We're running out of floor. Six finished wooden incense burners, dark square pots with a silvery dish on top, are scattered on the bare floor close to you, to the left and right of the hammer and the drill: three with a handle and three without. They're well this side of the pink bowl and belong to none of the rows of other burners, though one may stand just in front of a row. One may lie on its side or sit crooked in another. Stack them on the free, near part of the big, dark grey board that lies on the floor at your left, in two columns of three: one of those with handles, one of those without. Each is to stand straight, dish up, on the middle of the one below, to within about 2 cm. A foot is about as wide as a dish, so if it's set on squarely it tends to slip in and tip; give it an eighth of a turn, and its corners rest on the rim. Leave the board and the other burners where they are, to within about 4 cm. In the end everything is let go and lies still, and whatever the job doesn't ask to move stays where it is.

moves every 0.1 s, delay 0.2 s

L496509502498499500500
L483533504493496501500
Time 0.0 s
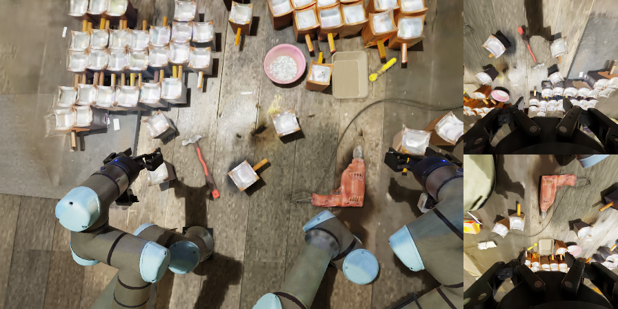C581 R593694271502588547400501502087 L410691272502588548400501502087

L465566505486492502500
L447594499479488502500
L437611486475485500500
L435614470474484497500
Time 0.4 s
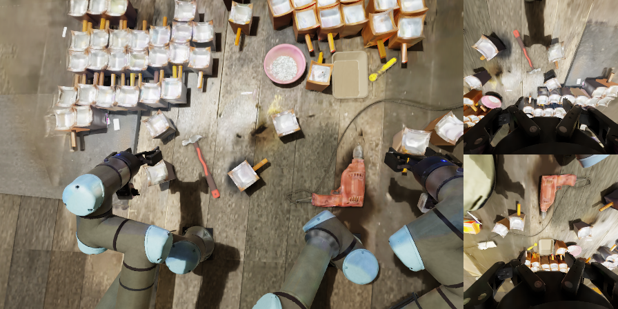C581 R593694271502588547400501502087 L400710273497594535400499494087

L442606458477485495500
L455584457482488494500
L473555467488492495500
L488524484495496497500
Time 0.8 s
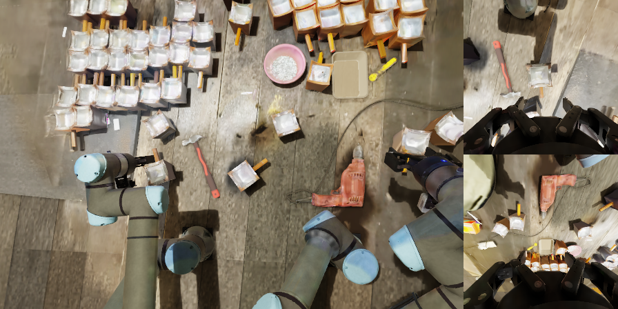C581 R593694271502588547400501502087 L378748261498600505403499476087

L498506496
hold
hold
hold
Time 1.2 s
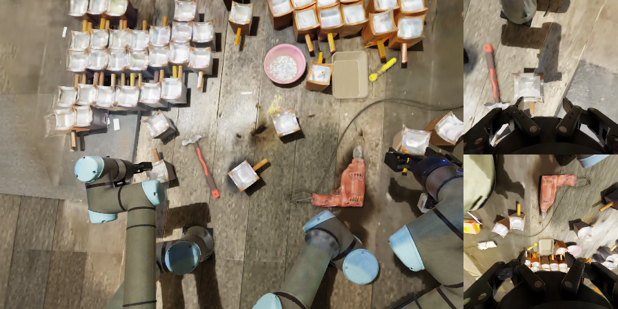C581 R593694271502588547400501502087 L375755257500600500404500472087

L501504497500500500460
L502508493500500500460
L503511491500499500460
L504511492500499500468
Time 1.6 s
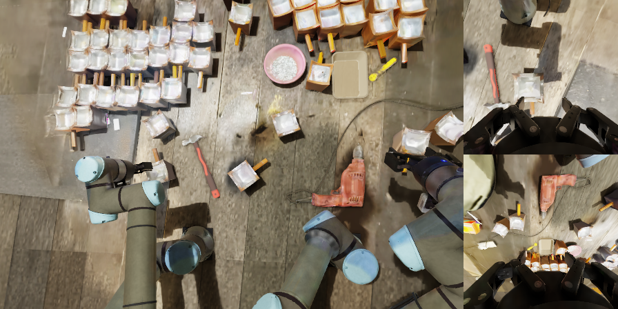C581 R593694271502588547400501502087 L375756256500600500404500472067

L504512493500499500484
L503512493500499500491
L502513495
L502513496
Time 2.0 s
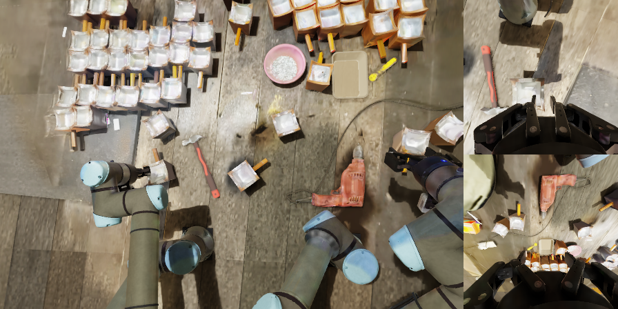C581 R593694271502588547400501502087 L377760253500600500404500471035

L501514498
L501514498
L500515500
L500514500
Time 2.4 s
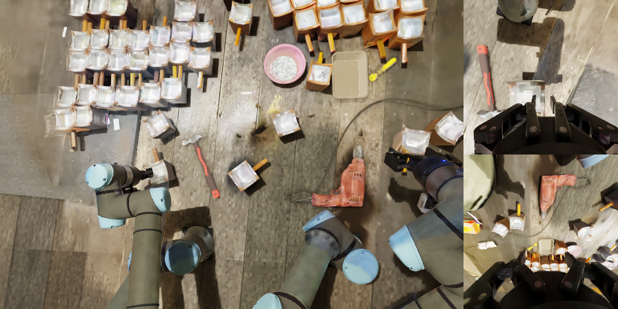C581 R593694271502588547400501502087 L377765252500600500404500471035

L500510500
L500507499
L500506500
L500505500500499500465
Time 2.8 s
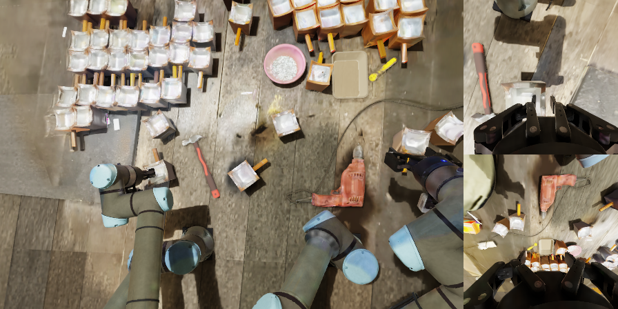C581 R593694271502588547400501502087 L377769252500600500404500471035

L500502500500499500465
L500500500500500500468
L500500500500500500485
L500500500500500500489
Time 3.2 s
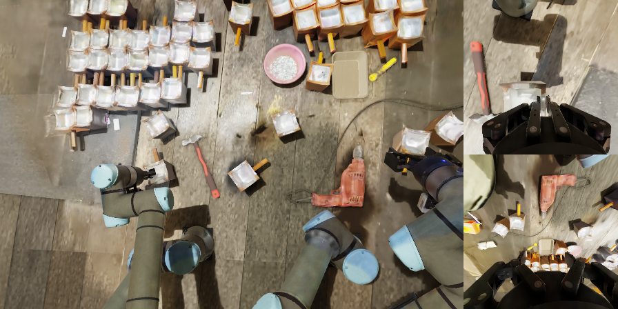C581 R593694271502588547400501502087 L377770252500600500405500470011

L500500500499500500489
L500500500499500500489
hold
hold
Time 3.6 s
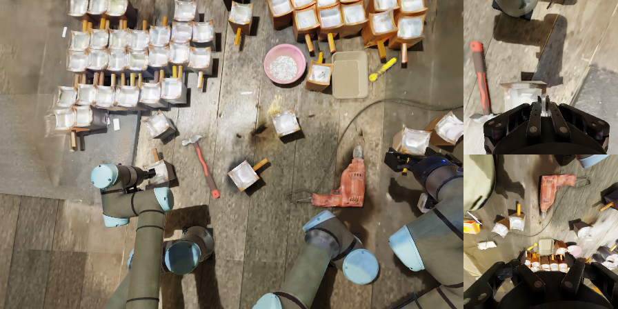C581 R593694271502588547400501502087 L377770252500600500405500470011

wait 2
L499494499
L499488500
L500484500
L500483502
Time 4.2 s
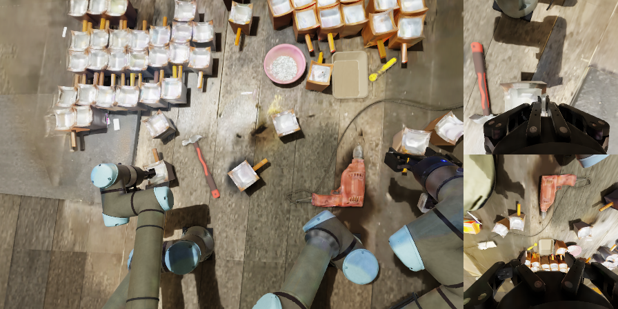C581 R593694271502588547400501502087 L377768251500600499405500470011

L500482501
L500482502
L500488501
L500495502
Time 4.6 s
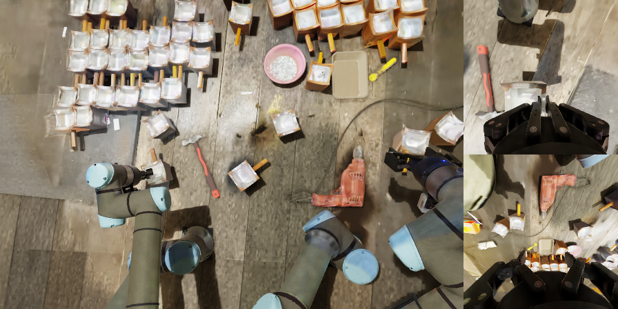C581 R593694271502588547400501502087 L377763251500600499405500470011

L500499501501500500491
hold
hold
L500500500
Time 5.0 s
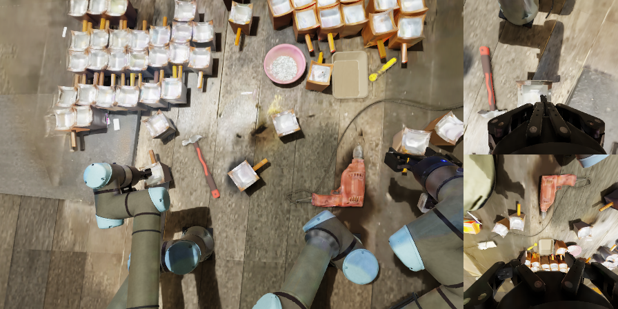C581 R593694271502588547400501502087 L377761251500600500405500470000

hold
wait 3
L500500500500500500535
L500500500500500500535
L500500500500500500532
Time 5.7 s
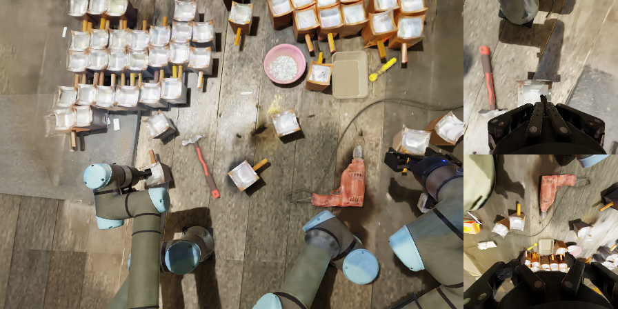C581 R593694271502588547400501502087 L377761252500600500405500470002

L500500500500500500519
L500500500500500500505
hold
hold
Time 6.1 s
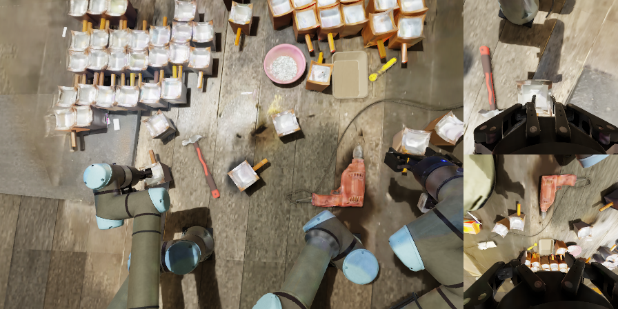C581 R593694271502588547400501502087 L377761252500600500405500470035

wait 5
L496502498
L492505496
L493504496
L494505497
L494506498
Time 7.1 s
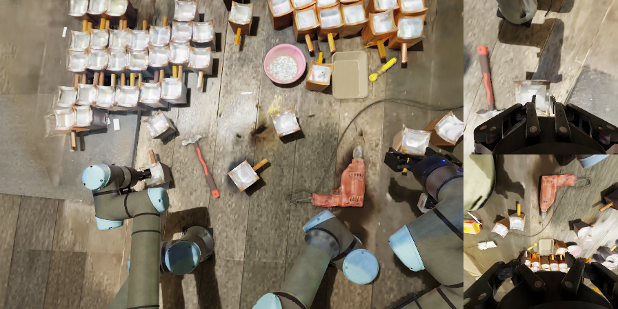C581 R593694271502588547400501502087 L375762250500600500405500470035

L494507497
L496507498
L498507499
L498508500
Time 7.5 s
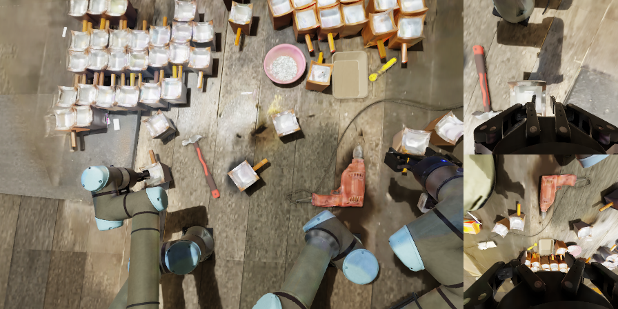C581 R593694271502588547400501502087 L373764250500600500405500470035

L500506500
L500506500
L500506500
L500506500
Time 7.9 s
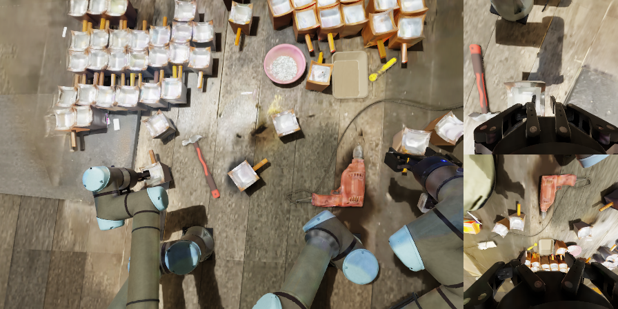C581 R593694271502588547400501502087 L373767250500600500405500470035

L500505500
L500505500
L500504500
L500504499
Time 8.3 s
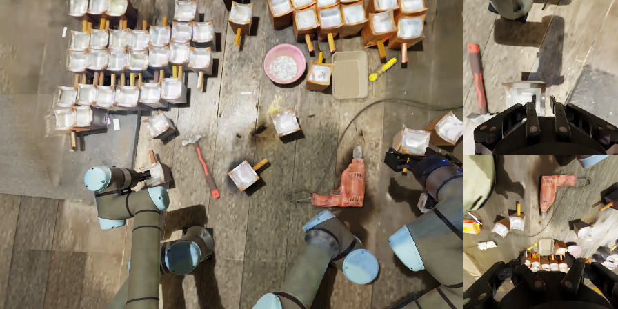C581 R593694271502588547400501502087 L373769250500600500405500470035

L500503500
L500504500
L500503500
L500503500
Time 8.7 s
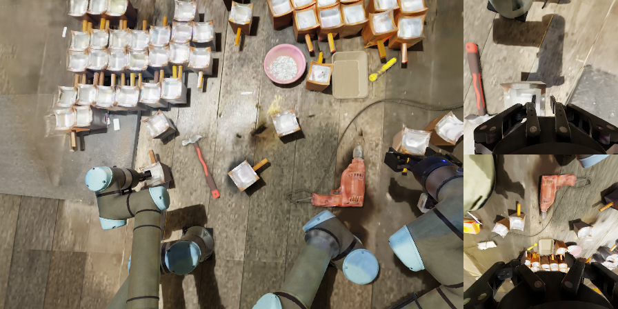C581 R593694271502588547400501502087 L373770250500600500405500470035

L500501500499501500465
L500501500499501500465
L500500500500501500468
L500500501500500500485
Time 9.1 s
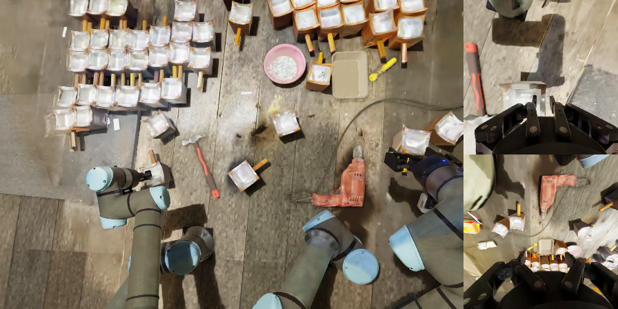C581 R593694271502588547400501502087 L373770249500600499404500471015

L500500500500500500489
L500500499500500500489
L500500499500500500489
hold
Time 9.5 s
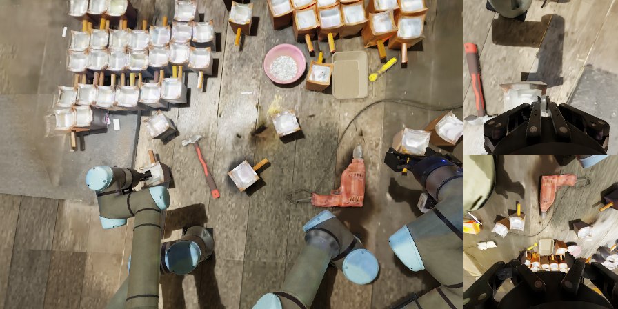C581 R593694271502588547400501502087 L373770250500600500404500471011

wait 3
L500499500
L500497500
L500494500
L500492500
L500494501
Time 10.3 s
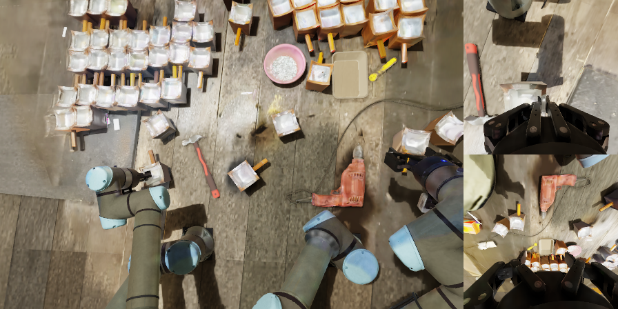C581 R593694271502588547400501502087 L373770249500600500404500471011

L500497501
hold
hold
L500493501
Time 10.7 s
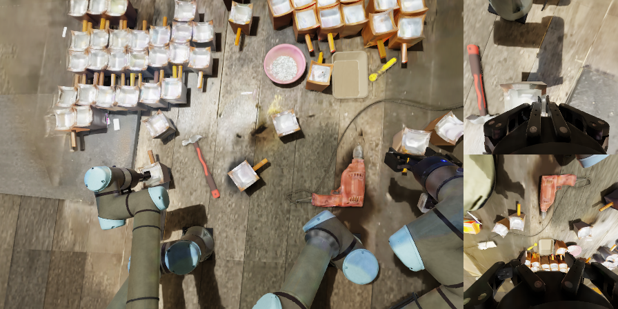C581 R593694271502588547400501502087 L373768249500600500404500471011

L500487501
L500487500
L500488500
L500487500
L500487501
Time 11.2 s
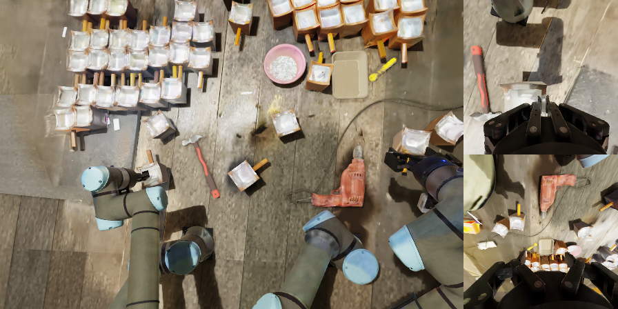C581 R593694271502588547400501502087 L373765249500600500404500471011

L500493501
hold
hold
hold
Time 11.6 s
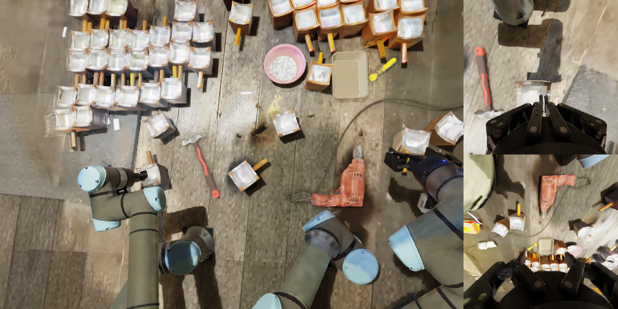C581 R593694271502588547400501502087 L373761250500600500404500471000

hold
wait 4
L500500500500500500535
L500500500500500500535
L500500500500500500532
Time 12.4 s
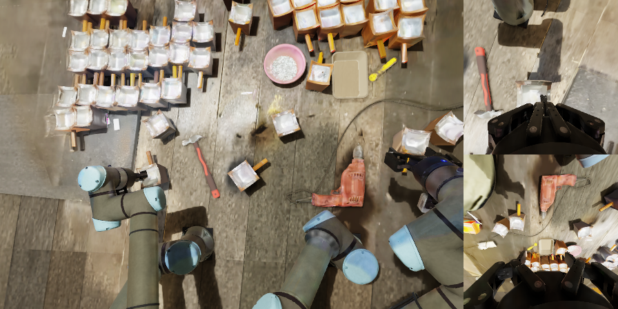C581 R593694271502588547400501502087 L373761250500600500404500471002

L500500500500500500518
L500500500500500500505
hold
hold
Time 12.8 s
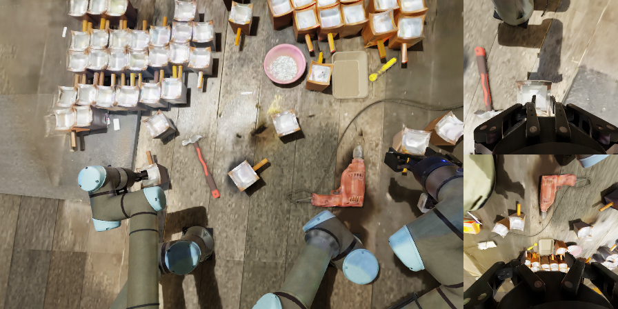C581 R593694271502588547400501502087 L373761250500600500404500471035

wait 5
L496502499
L492505498
L489508498500501500500
L491509497
L495507497
L497507498500501500500
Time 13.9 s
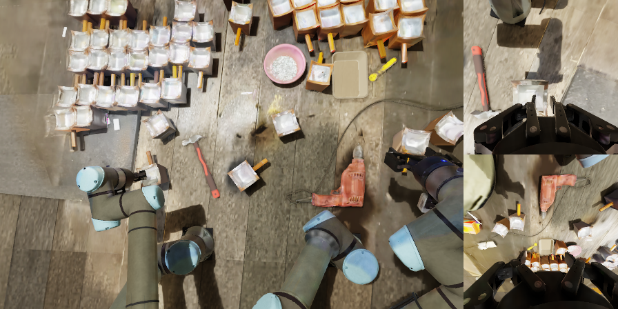C581 R593694271502588547400501502087 L370763249500600500404500471035

L499508499
L499510499
L500509499
L499508499
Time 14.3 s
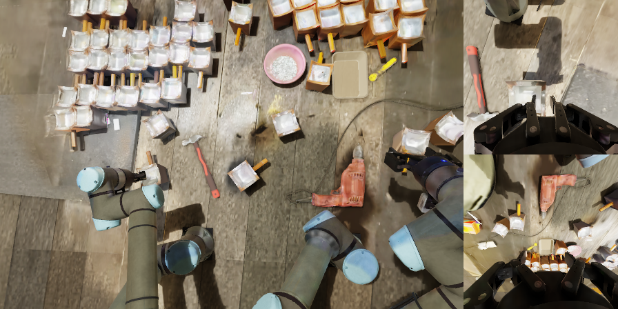C581 R593694271502588547400501502087 L369766249500600500404500472035

L500508499
L500507499
L500507499
L500506499
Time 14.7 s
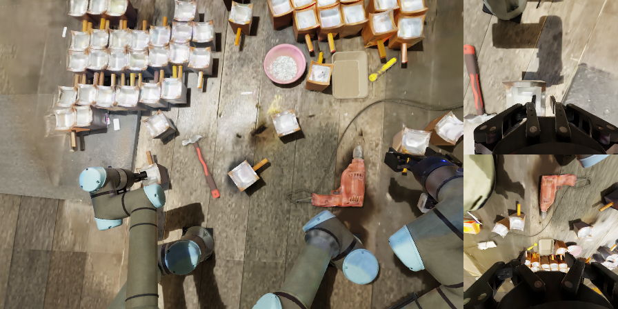C581 R593694271502588547400501502087 L369768249500600500404500472035

L500506499
L500503499500500500465
L500502499500500500465
L500501499500500500468
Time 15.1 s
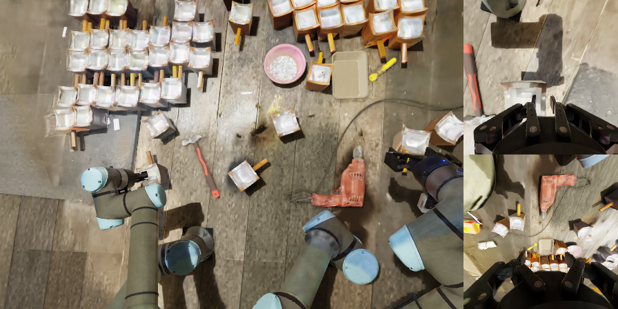C581 R593694271502588547400501502087 L369770249500600500404500472032

L500501499500500500485
L500501499500500500489
L500501498500500500489
L500501498500500500489
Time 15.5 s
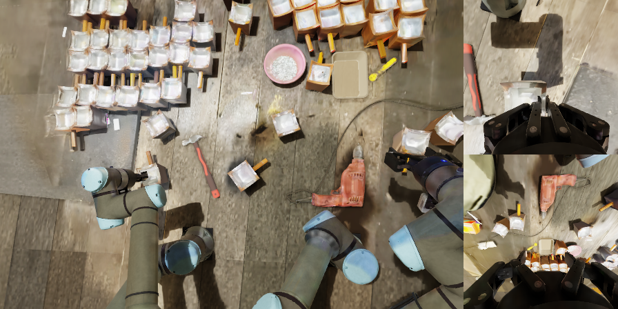C581 R593694271502588547400501502087 L369770249500600501404500472011

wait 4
L500495499
L500489499
L500488499
L499493500
L499498500
hold
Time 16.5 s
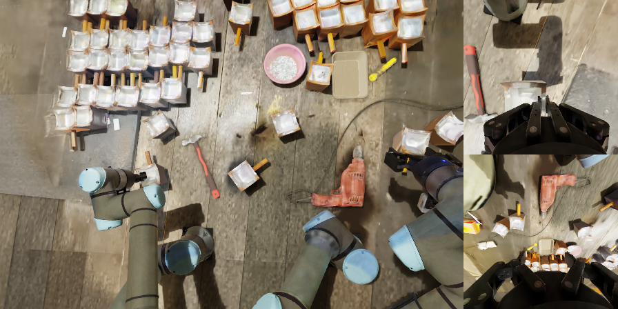C581 R593694271502588547400501502087 L369767249500600500404500472011

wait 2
L500494500
L500489500
L500484500
L500484500
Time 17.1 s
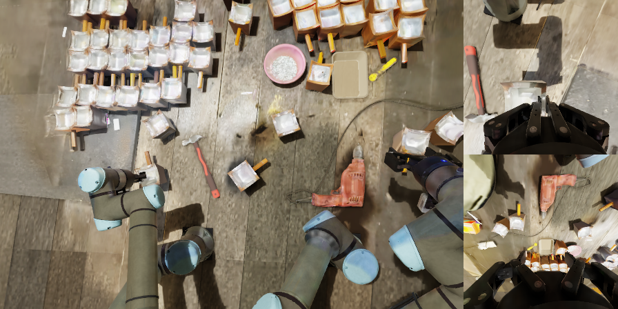C581 R593694271502588547400501502087 L369765249500600500404500472011

L500490500
L500496500
hold
hold
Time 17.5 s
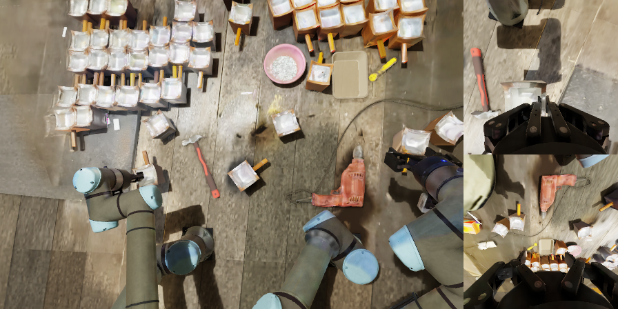C581 R593694271502588547400501502087 L369761249500600500404500472011

L495498503500499500490
L479492509500494500490
L456485516500487500490
L430481519500480499490
L407481517500475499490
L387485509501472499490
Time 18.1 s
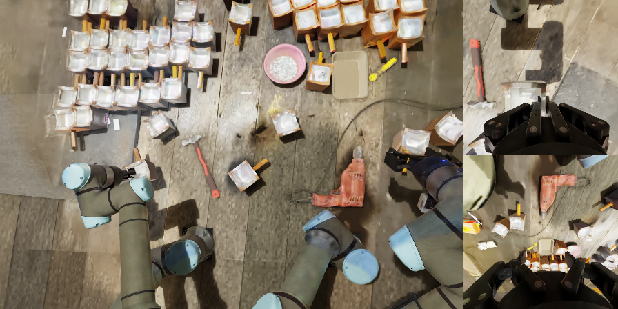C581 R593694271502588547400501502087 L356757254500600500408500460011

L375492495501470499490
L371500479501471499490
L376506466500472499490
L391510458500476499490
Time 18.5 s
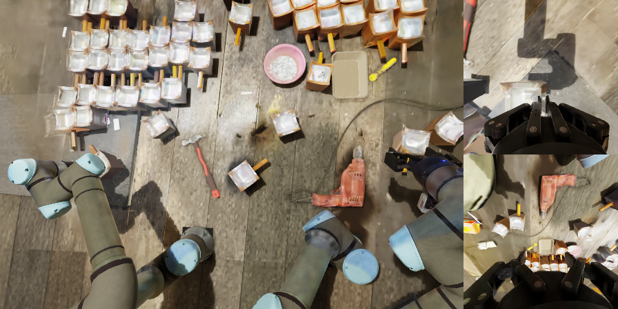C581 R593694271502588547400501502087 L312753254501600502429502430011

L415511459501481499490
L447509470501488499490
L477505486500495500490
L495502497
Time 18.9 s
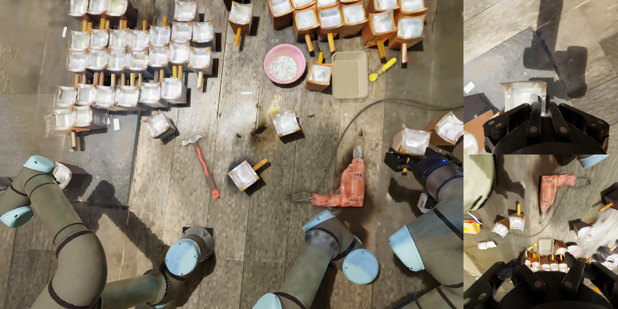C581 R593694271502588547400501502087 L278756240501600503449503414011

hold
hold
hold
hold
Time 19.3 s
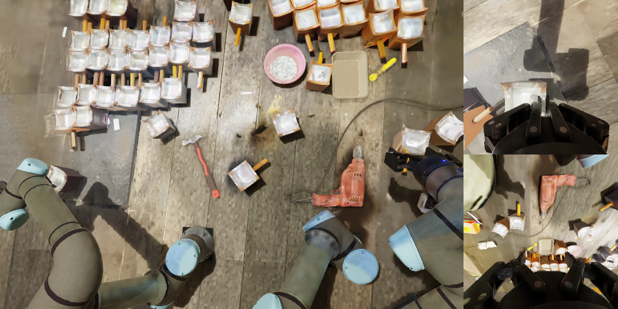C581 R593694271502588547400501502087 L278757240501600502449503414011

L500503501
L500506502
L500510502
L500512501
L500511500
L500509500
L500507500
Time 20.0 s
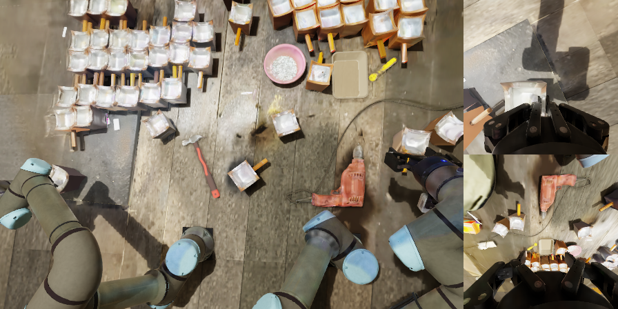C581 R593694271502588547400501502087 L278760240501600503449503414011

L500506500
L500505500
L500505499
L500503500500500499525
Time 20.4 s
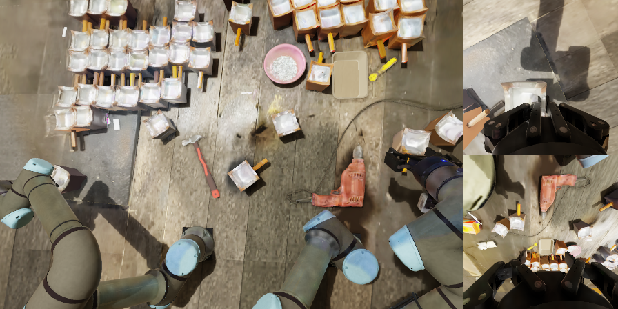C581 R593694271502588547400501502087 L278762240501600503449503414011

L500502500500500499525
L500502500500500499525
L500502499500499500512
hold
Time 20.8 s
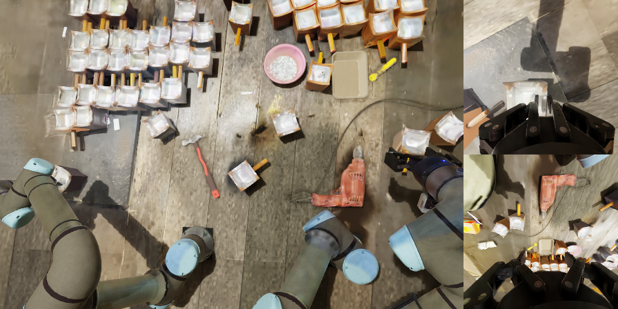C581 R593694271502588547400501502087 L278762240502600503449503414035

hold
hold
hold
hold
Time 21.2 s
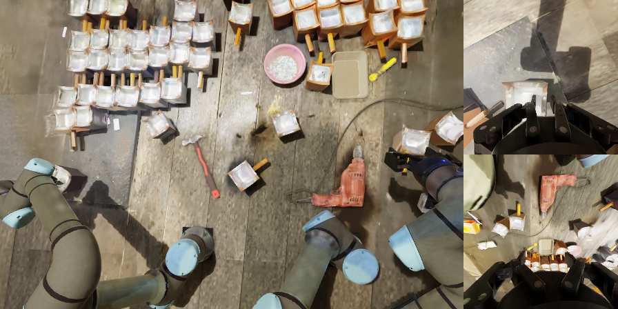C581 R593694271502588547400501502087 L278763240502600503450503413035

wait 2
L500494500
L500488500
L499483500
L499484500
L499484501
L498484501499500501500
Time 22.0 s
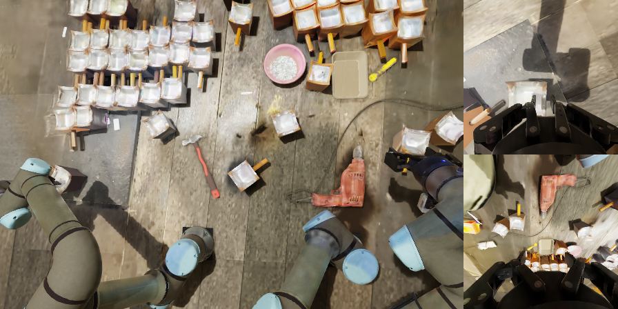C581 R593694271502588547400501502087 L278758240502600503450503413035

L496484502
L495485503
L493486505499501501500
L492488505
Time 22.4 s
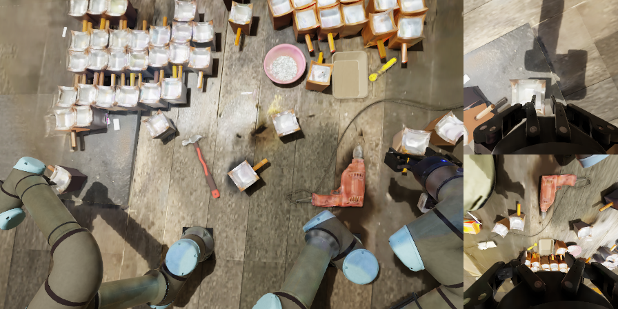C581 R593694271502588547400501502087 L277753240501600502450502413035

L491490506
L491490505
L494494504
L497498502
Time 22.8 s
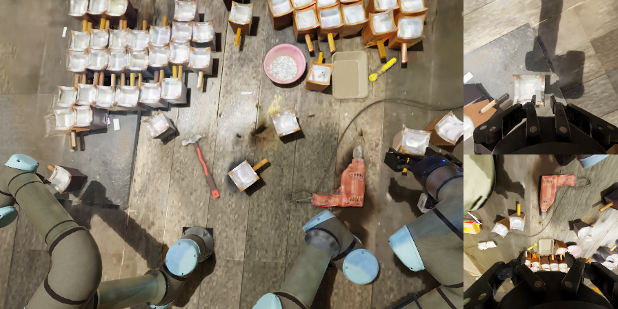C581 R593694271502588547400501502087 L274748242500600501449501414035

hold
hold
hold
hold
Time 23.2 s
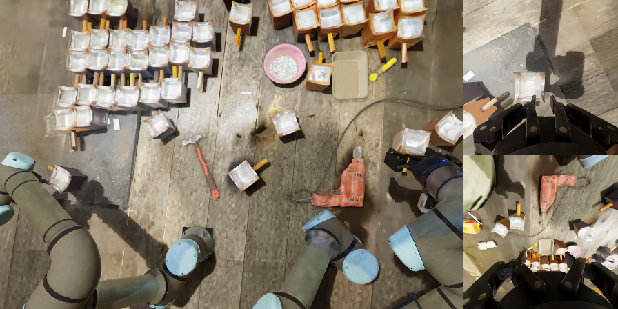C581 R593694271502588547400501502087 L273748242500600501449501414035

hold
R502501502
R509504506500502500500
R519509513501504499500
R529515519501507499500
R538521525501508498500
R545526528501510499500
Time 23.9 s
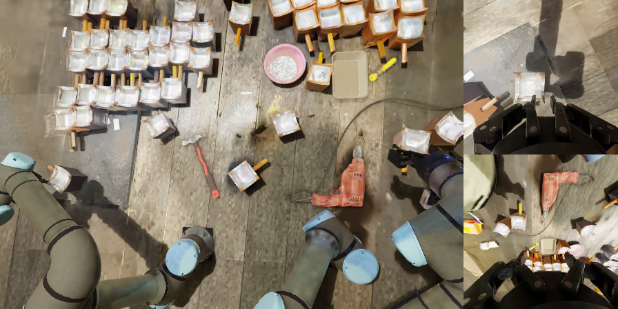C581 R598696275505588548400502506087 L273748242500600501449501414035

R549532531502512498500
R552536531503513498500
R553541531503514498500
R553544529503515498500
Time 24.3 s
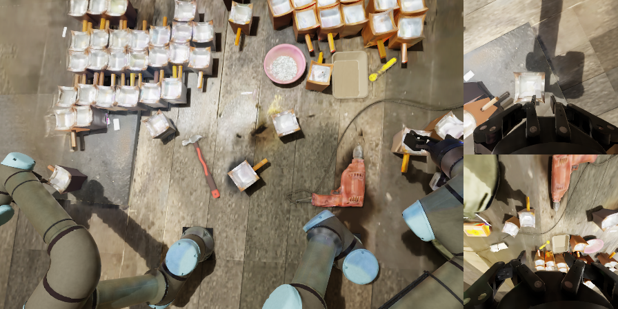C581 R616706285514586548402504521087 L273748242500600501449501414035

R551547527504516498500
R548548524505516498500
R544549520505515498500
R540548516505515499500
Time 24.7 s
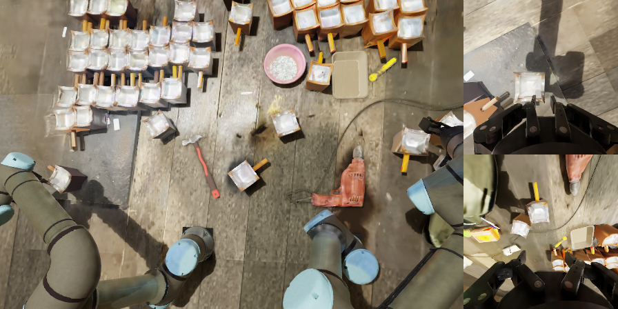C581 R635723295525583549408505539087 L273748242500600501449501414035

R535546511506515498500
R530543508506514499500
R525540504506513498500
R521535502505511499500
